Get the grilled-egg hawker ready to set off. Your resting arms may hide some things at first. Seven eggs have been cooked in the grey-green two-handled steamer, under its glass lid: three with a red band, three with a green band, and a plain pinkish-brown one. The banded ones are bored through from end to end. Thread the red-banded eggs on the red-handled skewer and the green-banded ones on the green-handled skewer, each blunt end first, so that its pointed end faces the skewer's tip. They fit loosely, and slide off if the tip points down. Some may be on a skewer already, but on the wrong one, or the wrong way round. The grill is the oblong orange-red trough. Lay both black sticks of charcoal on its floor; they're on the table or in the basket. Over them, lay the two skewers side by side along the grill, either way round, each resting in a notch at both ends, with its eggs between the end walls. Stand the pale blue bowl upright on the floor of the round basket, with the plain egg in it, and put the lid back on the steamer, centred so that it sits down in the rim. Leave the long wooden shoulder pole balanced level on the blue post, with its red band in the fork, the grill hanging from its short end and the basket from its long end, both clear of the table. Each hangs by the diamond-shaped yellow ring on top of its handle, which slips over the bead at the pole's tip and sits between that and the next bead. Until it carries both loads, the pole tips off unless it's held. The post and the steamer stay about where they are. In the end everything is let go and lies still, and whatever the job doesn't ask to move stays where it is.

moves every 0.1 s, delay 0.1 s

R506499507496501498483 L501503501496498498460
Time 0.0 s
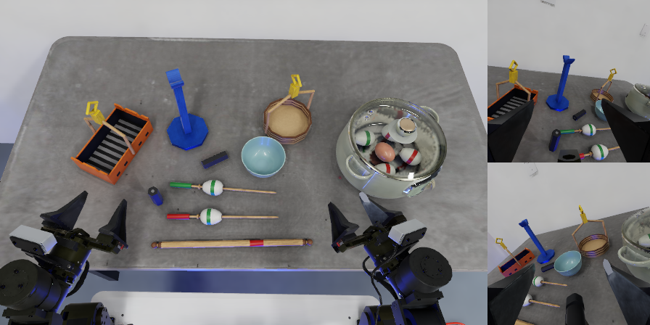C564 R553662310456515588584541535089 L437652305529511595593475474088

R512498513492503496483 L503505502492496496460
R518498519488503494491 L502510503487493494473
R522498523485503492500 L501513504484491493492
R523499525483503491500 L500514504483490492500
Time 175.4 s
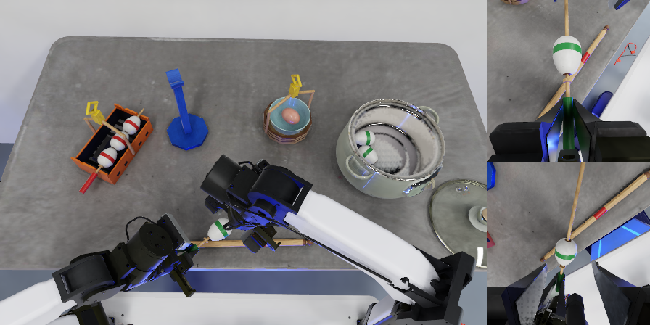C564 R495667297478597511571524433057 L477684289549579537561499421013

R495504503501510501500
R497506505502506500500
R498507505502504500500
R498506505503503500500
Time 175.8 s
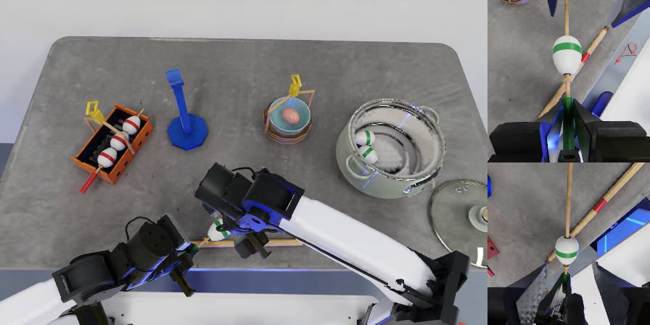C564 R493670296478597512562524425057 L477684289549579537561499421013

R497506505503503500500
R498503505503502500500
R500501505
R501499504
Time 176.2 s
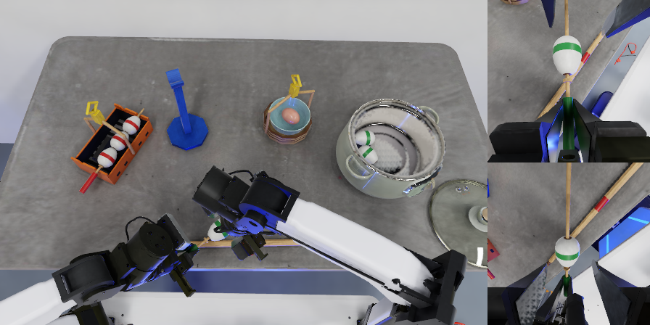C564 R492671296477597513561524425057 L477684289549579537561499421013

R501499504
R501498504
R501498504
R501499505
R501499505
R501498504
R501498504
R501499505
R501499505
R501498505
R501498504
R499508506
R497516508
R497513508
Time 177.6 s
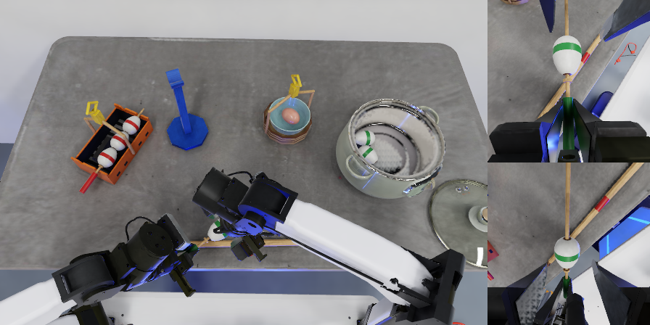C564 R492674296478597513561524425057 L477684289549579537561499421013

R497510508
R497510507
R498510507502501500500
R498507507
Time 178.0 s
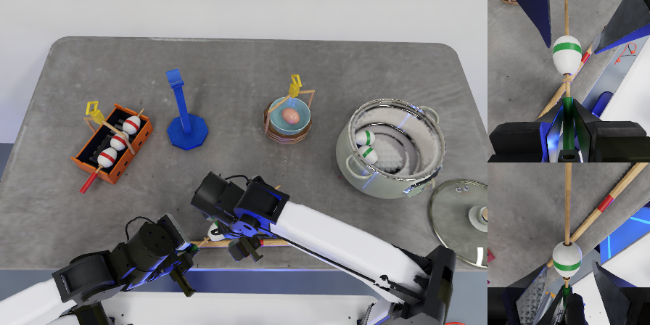C564 R491678297478597513561524424057 L477684289549579537561499421013

R498506506
R498507505
R499507506
R499507506
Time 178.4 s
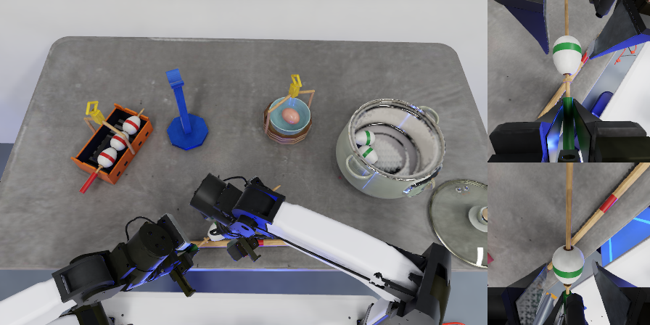C564 R490682298478597513561524424057 L477684289549579537561499421013

R499505505
R499502504
R500500504
R500499504
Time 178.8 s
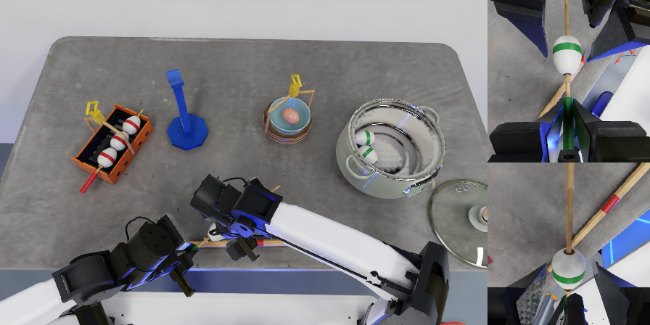C564 R490683298477597513560524424057 L477684289549579537561499421013

R500499504
R500499504
R500499504
R500499504
R501499503
R501499504
R501499503
R501499503
R501499503
R501499503
R501499503501501500476
R500499503501500500476
R500499502501500500487
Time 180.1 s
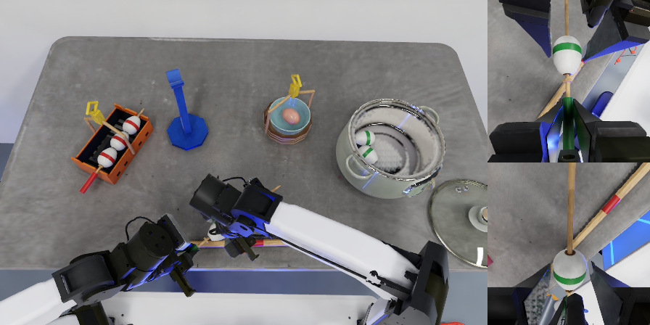C564 R490683299477596514560525424041 L477684289549579537561499421013

R500500501501500500493
R500499502501500500493
R500499502501500500493
R508499507
R515498512
R520498516
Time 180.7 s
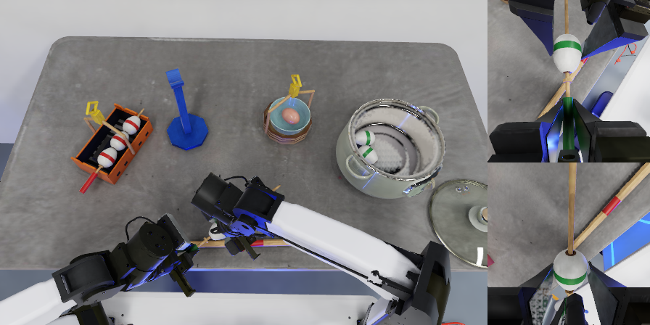C564 R492683301477596514559525424041 L476684289549579537561500421013

R521498516
R521498515
R522498515
R522498514
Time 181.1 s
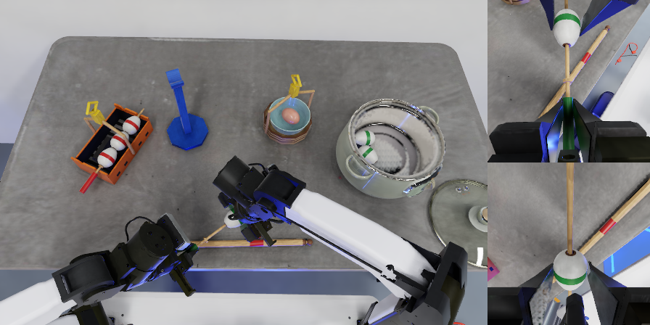C564 R499682307477596514559526423041 L476684289549579538561500421013

R521498515
R521497515
R521497514
R521498514
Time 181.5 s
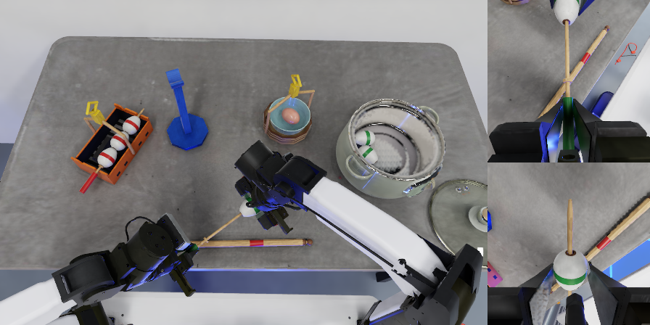C564 R509681313478596515559525423041 L477684289549579537561500421013

R521498514
R521498514
R521497514
R520497514
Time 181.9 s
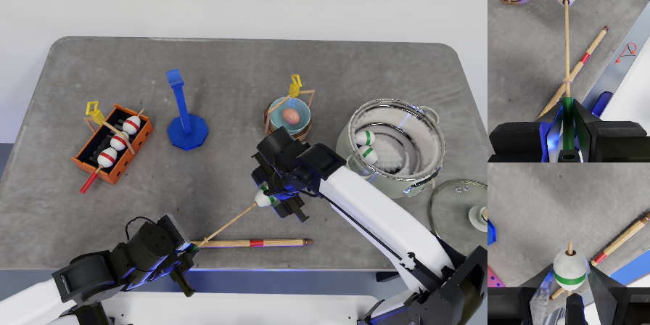C564 R516681318477596514559525423041 L477684289549579537561499421013

R521496515
R520496515
R519497514
R511498509
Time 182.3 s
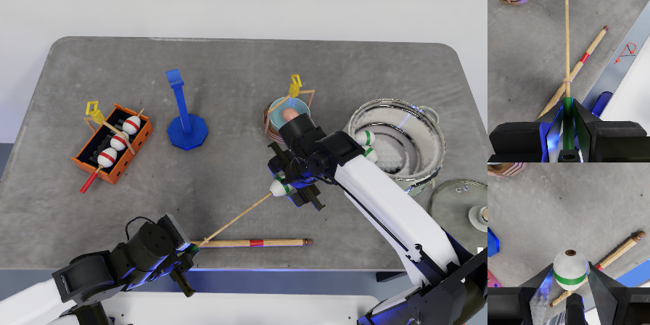C564 R525680325478596514559525423041 L477684289549579537561499421013

R509498507
R509498508
R511497508
R508497506
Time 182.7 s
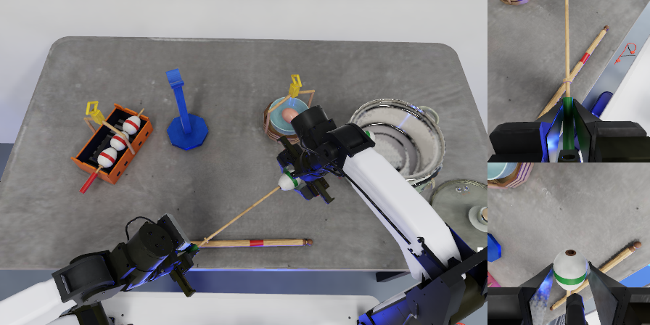C564 R529679328478596514559525423041 L477684289549579537561499421013

R506498505
R505498506
R505498506
R505498505
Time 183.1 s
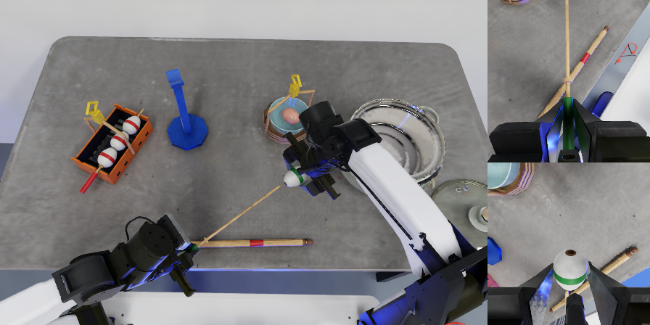C564 R532679330478597514560525424041 L477684289549579537561500421013

R504498504
R502498503
R500498502
R499499501
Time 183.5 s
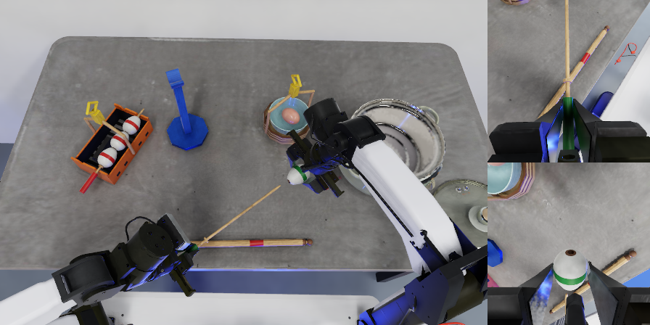C564 R533679331478597514560525424041 L477684289549579537561500421013

R499499501
R499499501
R499499501
R499499501
hold
R499499502
R500499501
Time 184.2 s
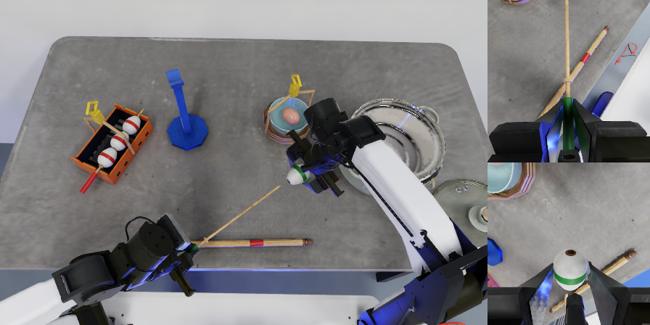C564 R533679331478596514560525424041 L477684289549579537561500421013

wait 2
R501499501501496499460
R502499502502491498490
R504499503503485496490
R506500504503482494490
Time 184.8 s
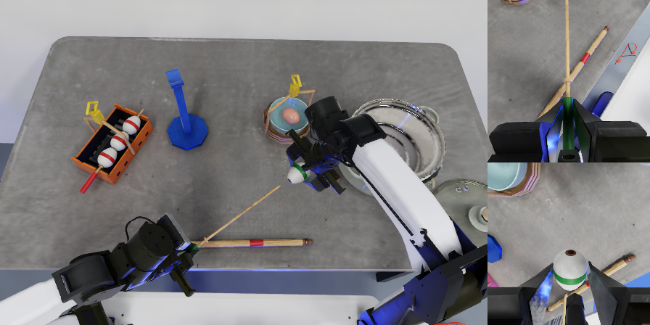C564 R533678332478596514568526431041 L477684289549579537561500421013

R506500504504480493490
R506500503504479493490
R506500502504479493490
R506500502504479493490
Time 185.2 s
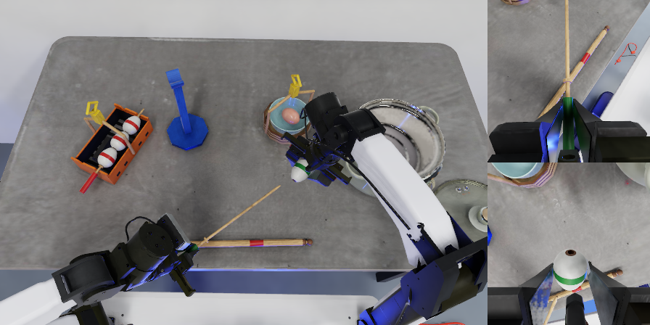C564 R535678333481597514585523452041 L477684289549579537561500421013

R505500502503479494490
R504500502503479494490
R503500501503480494490
R502500501503480493490
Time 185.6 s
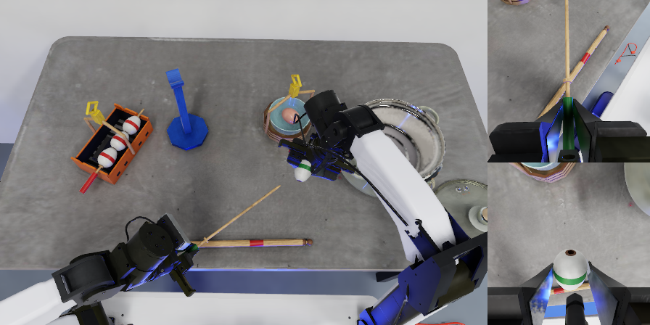C564 R536678334485598513595518476041 L477684289549579537561500421013

R501500501502479493490
R501501500502479493490
R501500499502479494490
R500500500502479494490
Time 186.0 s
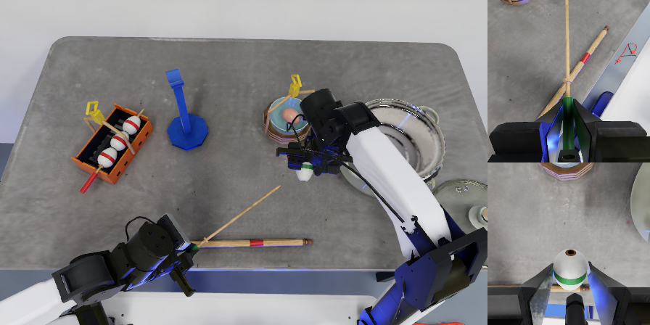C564 R536678334489599513599511502041 L477684289549579537561500421013

R500500500503478494490
R500500500503478494490
R500500500502479494490
R500500500502479494490
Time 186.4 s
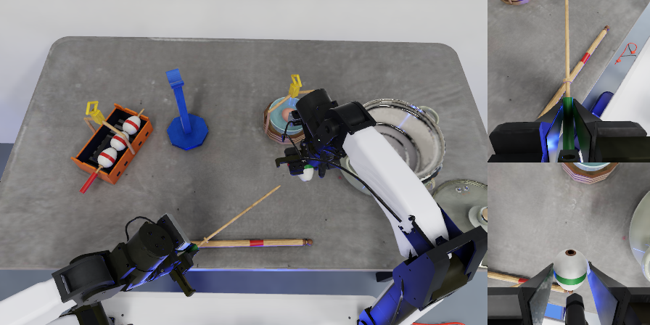C564 R536678334492599513597504526041 L477684289549579537561500421013

R500500499502479494490
R500500499502479494490
R500500500501479494490
R499500500501479494490
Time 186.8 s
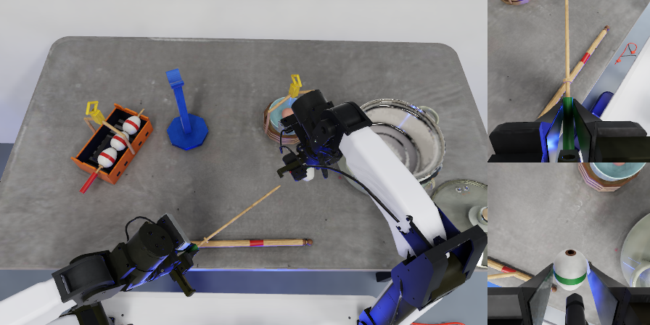C564 R537678334496599514587497550041 L477684289549579537561500421013

R499500499501479494490
R499500499501479494490
R499500499500479494490
R498500499500479494490
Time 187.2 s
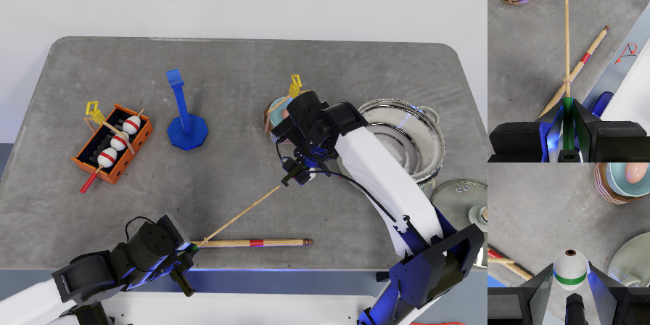C564 R537678334499599515570490570041 L477684289549579537561500421013

R498500499500479494490
R498500499499479494490
R499500499499479494490
R499500498499479494490
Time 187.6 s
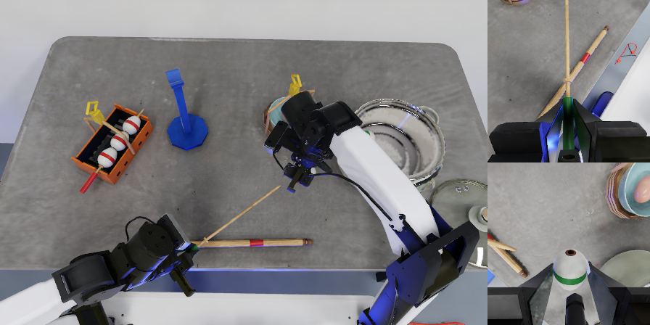C564 R536678334503599515546485588041 L477684289549579537561500421013

R498500498499479494490
R498500498499479494490
R498501498499479494490
R498501498499479494490
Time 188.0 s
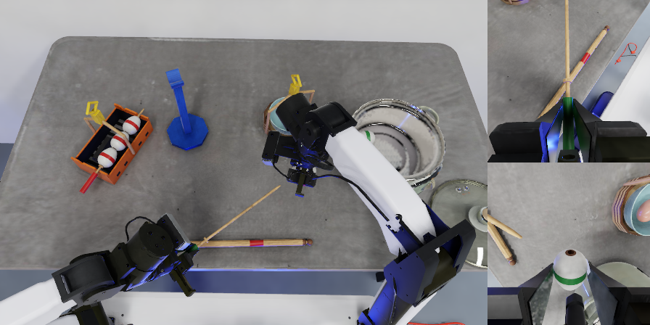C564 R536678334507598517520482596041 L477684289549579537561500421013

R497501498499479494490
R497501497498479494490
R497501496498479494490
R497501496498479494490
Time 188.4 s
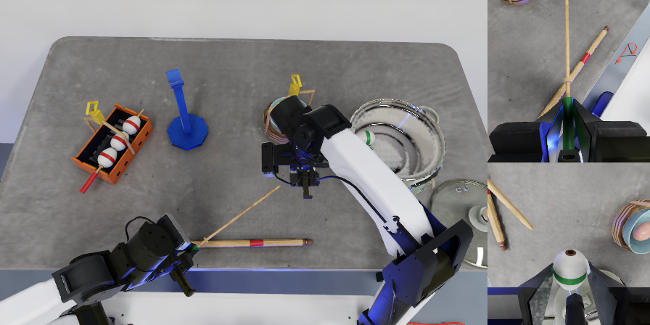C564 R535678334510598518493482598041 L477684289549579537561500421013

R496501496498479494490
R496502495498479493490
R495502494497479493490
R494501494497479493490
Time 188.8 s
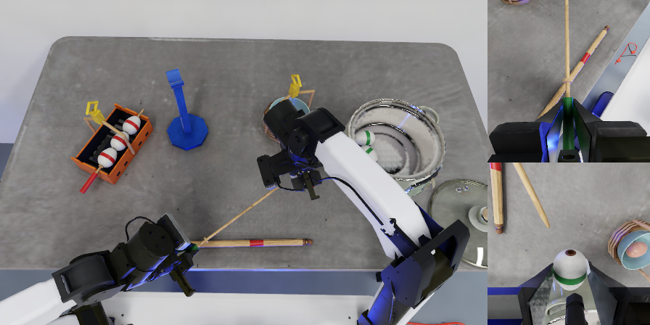C564 R534678333514597520466485593041 L477684289549579537561500421013

R494502494497480494490
R494501494497481494490
R495502494497485495490
R497502495498488495490
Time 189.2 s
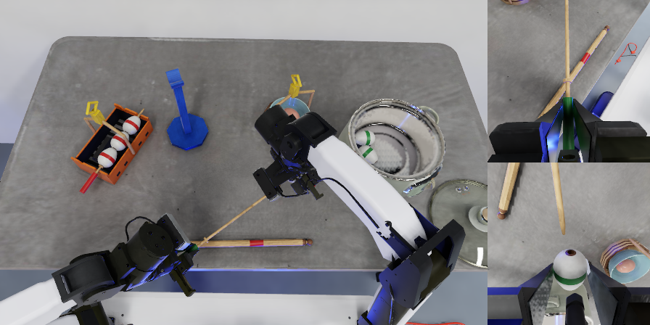C564 R531678331516596521444491582041 L477684289549579537561500421013

R498501496498493497490
R500501497498497499490
R500501497
R500501497
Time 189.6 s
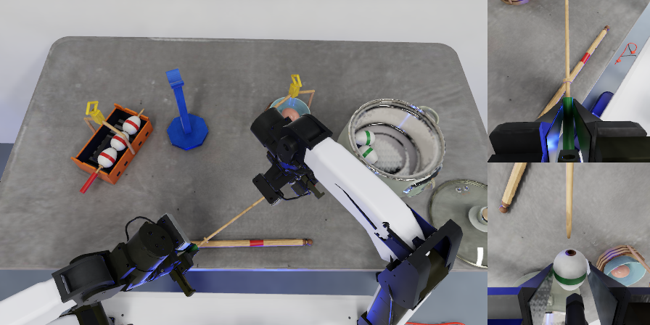C564 R531678331517596522439493579041 L477684289549579537561500421013

R500501498
R500501498
R500501498
R500501498
R500501497
R500501498
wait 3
R498502496498500501490
R496504495498501503490
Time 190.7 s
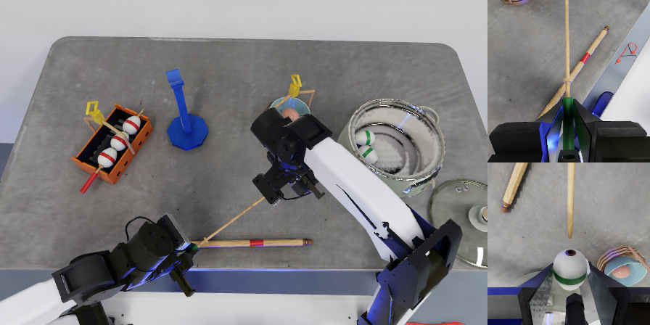C564 R531678330517596521439493579041 L477684289549579537561500421013

R494505494497501504490
R495502496498501503490
R497500499
hold
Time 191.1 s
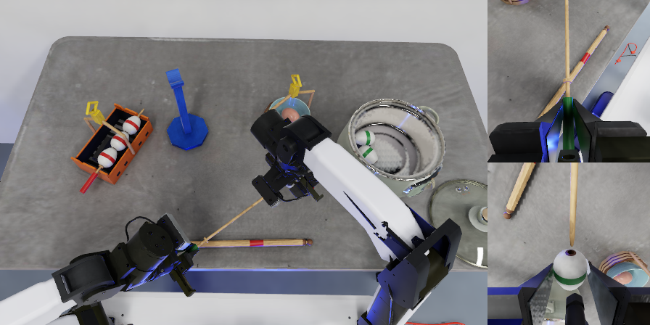C564 R530680329514597518439494579041 L477684289549579537561500421013

hold
hold
R498500498500500501506
R498500498
R497500498
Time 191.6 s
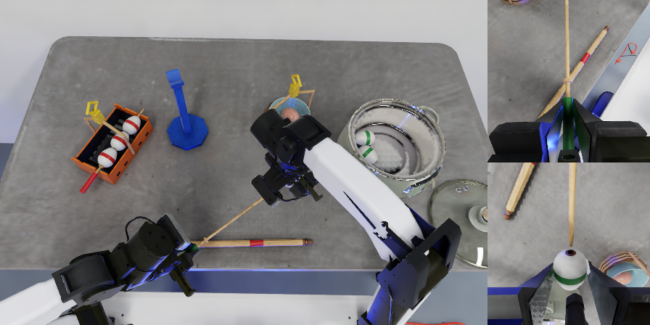C564 R530680329514597518439494579041 L477684289549579537561500421013

R496500498
R496500497
R497500497
R497500498
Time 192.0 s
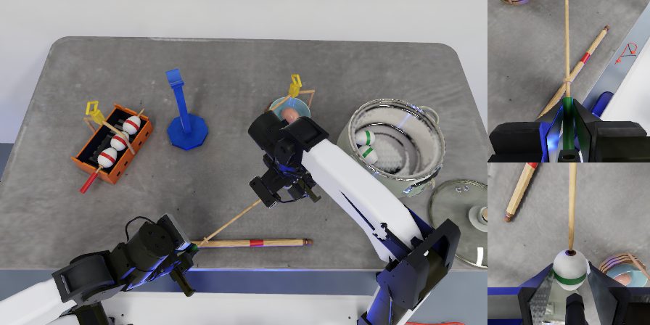C564 R528680328513597518439494579041 L477684289549579537561500421013

R497500498
R497500497
R496500497
R495500496
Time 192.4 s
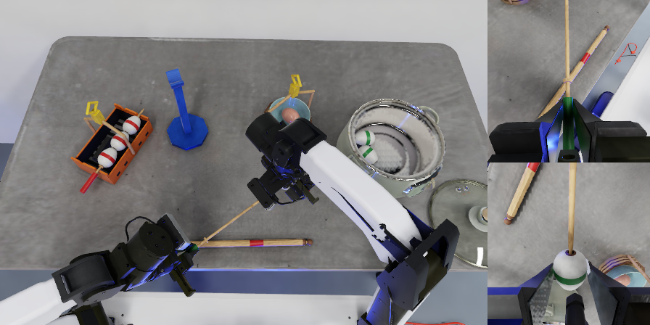C564 R527680327513597518439493579041 L477684289549579537561500421013

R494500495
R494501494
R493501494
R491501493
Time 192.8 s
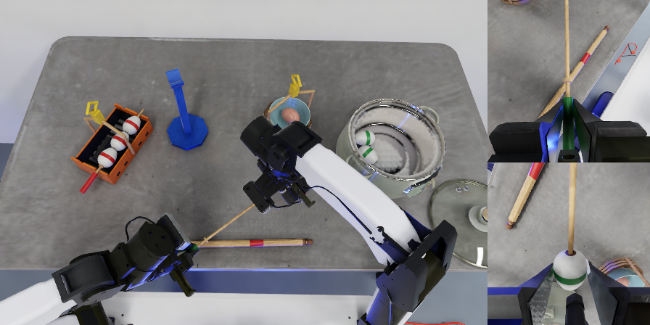C564 R525680325513598518439493579041 L477684289549579537561500421013

R490501492
R488501491
R487501490
R486501490
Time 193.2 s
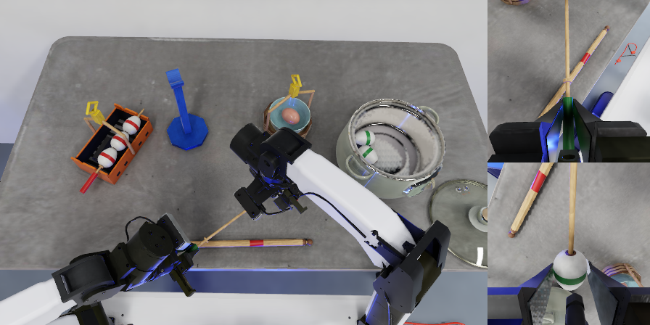C564 R520681321513598518439493579041 L477684289549579537561500421013

R487501490
R487501490
R487501490
R486501490
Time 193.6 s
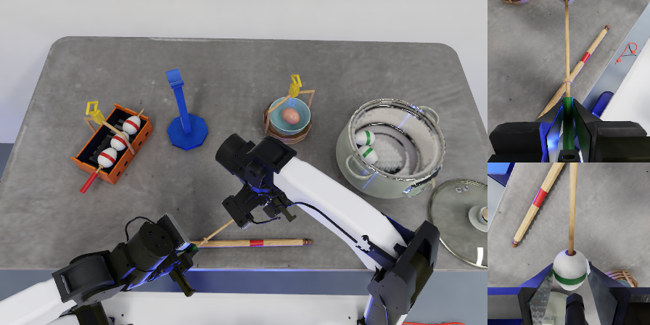C564 R515681318513597518439494579041 L476684289549579537561500421013

R486501490
R491500493
R493500494
R493500495
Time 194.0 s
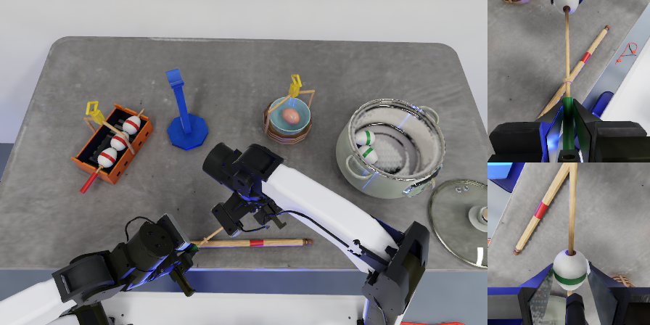C564 R511681315513597518439493579041 L476684289549579537561500421013

R492501494
R492501495
R495500497
R495500497
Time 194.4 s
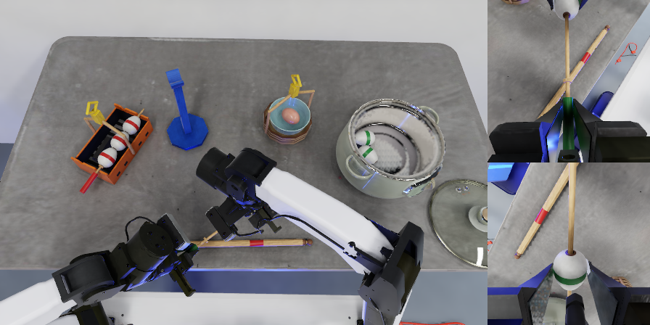C564 R509682313513597518439493579041 L476684289549579537561500421013

R494500496
R494501496
R496501497
R498500499
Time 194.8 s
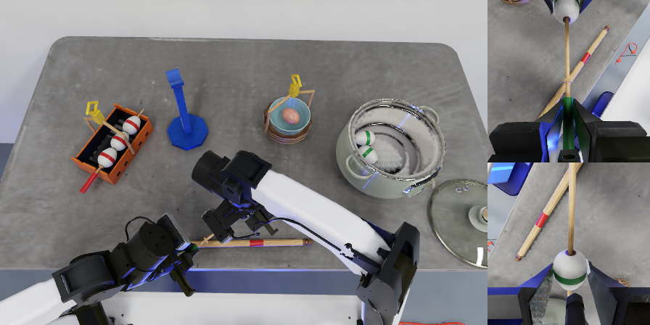C564 R507682312513597518439493579041 L476684289549579537561500421013

hold
hold
R499500500500500500517
R499500500500500500517
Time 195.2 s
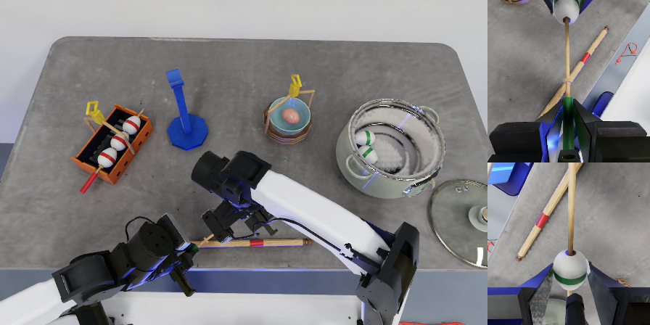C564 R507682312513597518439493579044 L476684289549579537561500421013

R499501499500500500511
R500501499
hold
hold
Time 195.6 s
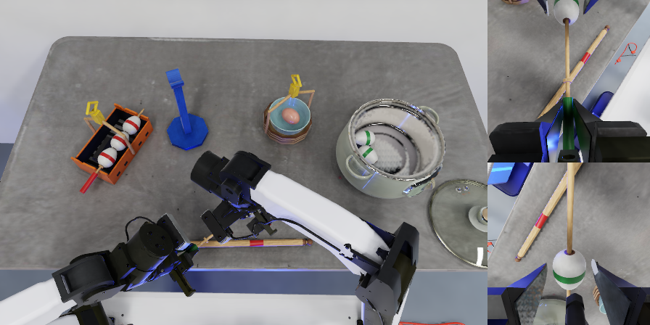C564 R507681312513597518439493579057 L476684289549579537561500421013

hold
R499489498
R497478496
R510475501499507502500
R524479507498513503500
R533488514498517505500
